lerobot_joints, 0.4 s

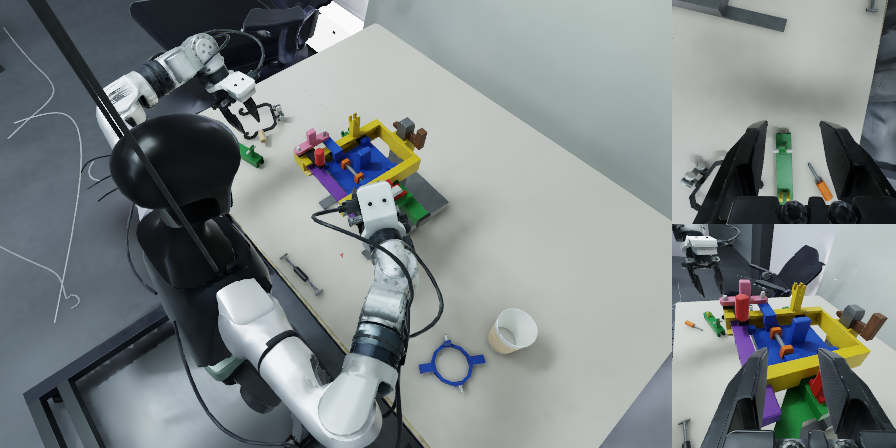R joints 6 -102 -23 -28 92 2 29, 266 -85 274, 49 85 -17, 87 -47 16, 33. L joints -68 103 -55 14 -43 2 -87, 247 262 171, 15 -50 -86, -98 -19 -6, 39. Camera -35 -357 824, 34 40 -85, 76 -65 0
{"right_j1.pos": 5.6, "right_j2.pos": -102.0, "right_j3.pos": -23.5, "right_j4.pos": -28.5, "right_j5.pos": 91.6, "right_j6.pos": 1.8, "right_j7.pos": 29.3, "right_grip.pos": 41, "left_j1.pos": -68.5, "left_j2.pos": 103.5, "left_j3.pos": -55.1, "left_j4.pos": 14.0, "left_j5.pos": -43.3, "left_j6.pos": 2.5, "left_j7.pos": -87.1, "left_grip.pos": 47}

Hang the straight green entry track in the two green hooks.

{"right_j1.pos": 5.6, "right_j2.pos": -102.0, "right_j3.pos": -23.5, "right_j4.pos": -28.5, "right_j5.pos": 91.6, "right_j6.pos": 1.8, "right_j7.pos": 29.3, "right_grip.pos": 39, "left_j1.pos": -67.0, "left_j2.pos": 94.1, "left_j3.pos": -62.4, "left_j4.pos": 15.8, "left_j5.pos": -11.8, "left_j6.pos": 9.8, "left_j7.pos": -81.5, "left_grip.pos": 48}
